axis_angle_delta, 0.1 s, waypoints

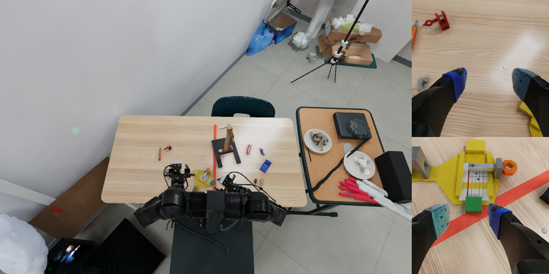R 200 -15 52, 42 76 -50, 87 -48 0, 38. L 284 191 98, 86 2 -51, 6 -100 5, 48. Camera -160 24 1328, 46 2 -89, 4 -100 0

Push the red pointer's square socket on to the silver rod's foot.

right position: 0.0 0.0 0.0; rotation: 0.04 0.02 -1.00 0.6; gripper: 3.9
left position: 3.6 2.4 0.0; rotation: -0.06 0.33 0.94 7.8; gripper: 4.8
